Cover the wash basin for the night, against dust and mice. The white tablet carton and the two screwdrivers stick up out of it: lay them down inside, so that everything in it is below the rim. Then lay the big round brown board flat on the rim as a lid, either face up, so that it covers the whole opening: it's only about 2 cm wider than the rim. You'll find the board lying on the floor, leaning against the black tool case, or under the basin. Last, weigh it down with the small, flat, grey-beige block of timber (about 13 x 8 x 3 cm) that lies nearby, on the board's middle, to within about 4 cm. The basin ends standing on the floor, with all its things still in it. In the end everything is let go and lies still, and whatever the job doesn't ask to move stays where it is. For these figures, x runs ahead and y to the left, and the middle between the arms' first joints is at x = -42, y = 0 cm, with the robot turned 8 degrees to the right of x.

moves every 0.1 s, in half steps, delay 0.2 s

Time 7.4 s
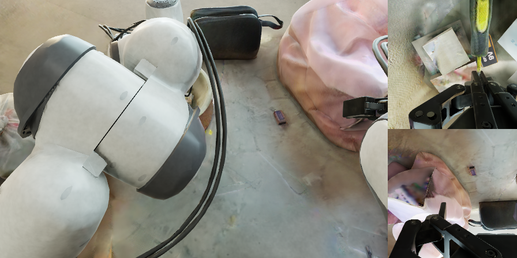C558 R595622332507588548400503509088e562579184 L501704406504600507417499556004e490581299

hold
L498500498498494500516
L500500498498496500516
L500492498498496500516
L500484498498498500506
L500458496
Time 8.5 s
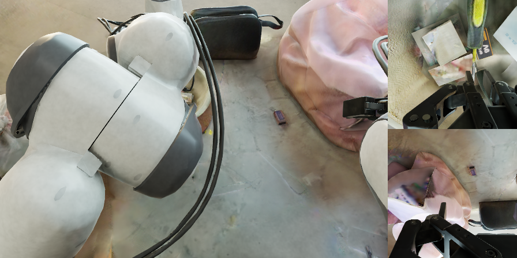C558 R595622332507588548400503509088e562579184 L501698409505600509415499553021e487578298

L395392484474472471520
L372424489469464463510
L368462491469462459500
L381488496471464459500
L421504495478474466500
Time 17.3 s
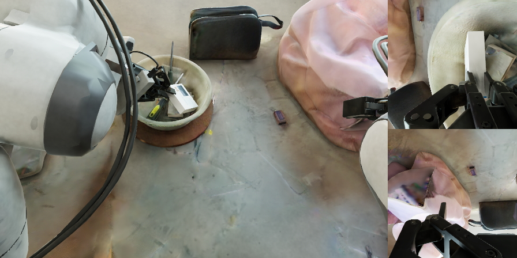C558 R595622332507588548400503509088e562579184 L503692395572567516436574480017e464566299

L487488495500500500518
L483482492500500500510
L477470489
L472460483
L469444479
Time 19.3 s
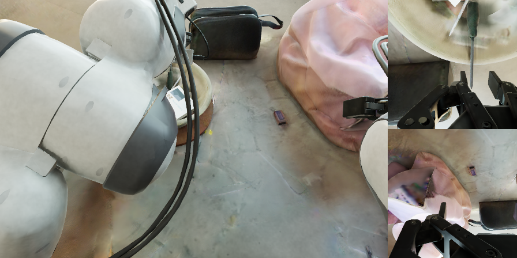C558 R595622332507588548400503509088e562579184 L500678427508590542401504511035e481572296

L507484511508498503500
L509484511508498503500
L511488507506498503500
L508492503
L504498502
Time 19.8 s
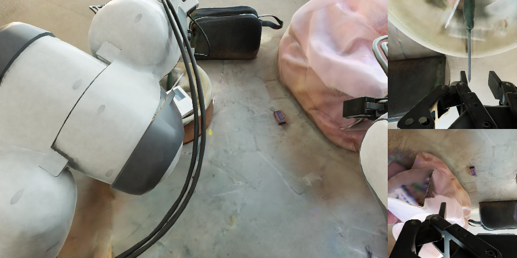C558 R595622332507588548400503509088e562579184 L500676430505589546401500511035e483573296

hold
L496502500
hold
hold
hold
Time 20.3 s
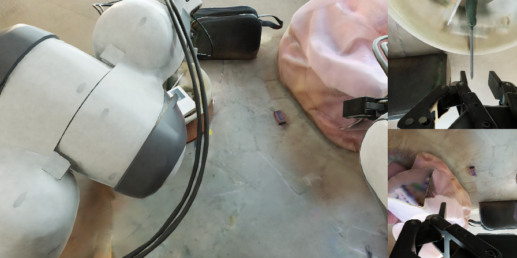C558 R595622332507588548400503509088e562579184 L501676430504588547401500510035e483574295

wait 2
L502506502
L502512504
L503530512
L506544519
L507556527
L508562533
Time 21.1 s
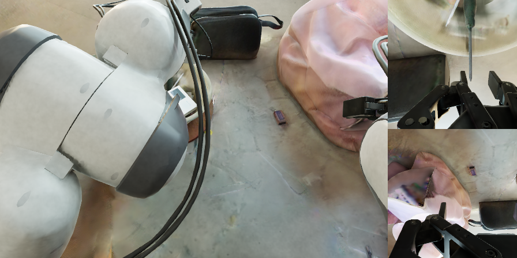C558 R595622332507588548400503509088e562579184 L501678430503589546401498510035e484574296

L508552533
L509540529501502494500
L511524523501502494466
L510512515501504494466
L509504511499504494468
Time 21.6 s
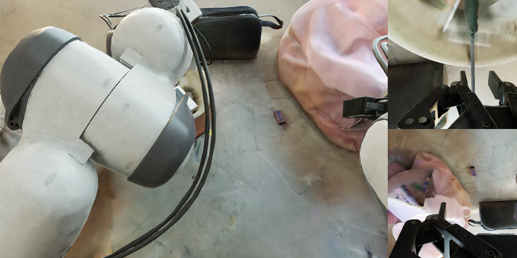C558 R595622332507588548400503509088e562579184 L501687434502589546400497509033e486580301

L509500507499504494478
L507500507499504494488
L507502505499504494495
L506486503500504496500
L504470502
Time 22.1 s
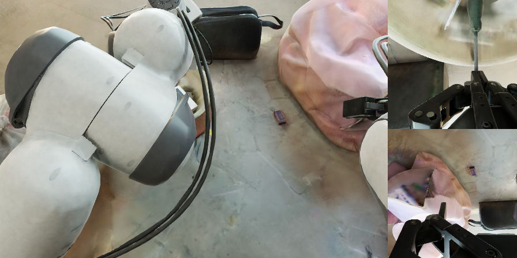C558 R595622332507588548400503509088e562579184 L501687435503588547400498509005e486580302

L499446488490510501496
L489426473480518504496
L469430439459538511496
L453440411442552517496
L446478400438556517496
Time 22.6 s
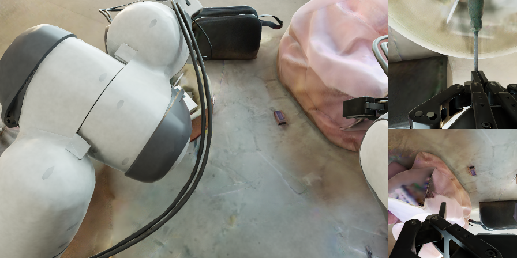C558 R595622332507588548400503509088e562579184 L502681434505591541401498517005e483578303

L442510404440554519496
L459556426455540515496
L476588446469526512496
L488594467483514510496
L491590479489508509496
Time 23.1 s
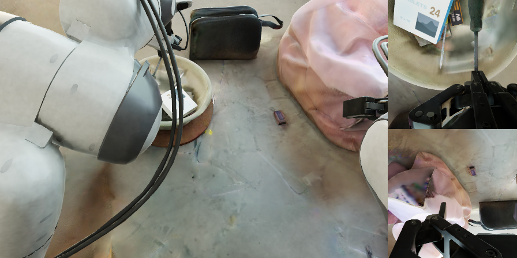C558 R595622332507588548400503509088e562579184 L494683421506599509411501545005e476575304

L493570489493504507496
L494550497
L494534501
L494526503
L496520500
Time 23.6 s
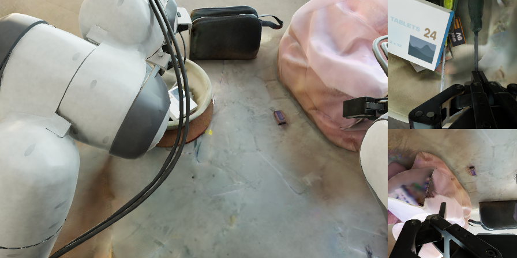C558 R595622332507588548400503509088e562579184 L494696418503600504412501548005e478579308

L496516500
L498512500
L498510500
L496510500
L496510500
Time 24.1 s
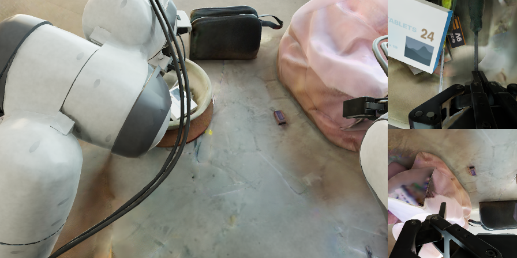C558 R595622332507588548400503509088e562579184 L494698418503600504412501548005e479580309

L496510498
L496510498
L496508498
L496508498
L496506498
L496504496
L498502496
hold
L500496498
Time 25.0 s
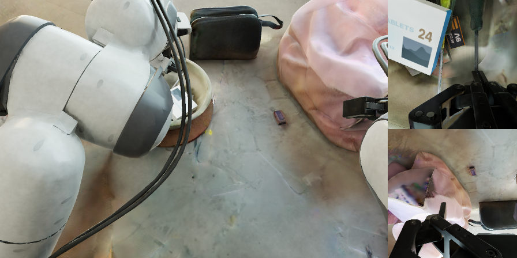C558 R595622332507588548400503509088e562579184 L493700418502600504412500548005e479581310

L500494498
L500494498
L500494498
L500494498
L500494498
L500494498
L500494498
L500494498
L500494498
L500494498
L502496498
L500498496
L500500496
L500500496
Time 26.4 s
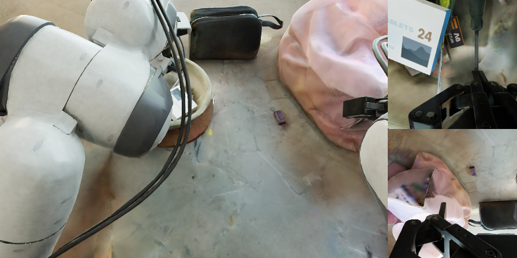C558 R595622332507588548400503509088e562579184 L493699419503600504412500548005e479581310

L500500496
R493508509498500500460 L500500496500500500516
R484516516496498502460 L500500496500500500516
R464534538493498505460 L500494496500500500515
R445550561489496505467 L499488494500500500506
R424570586485496510477 L497470494
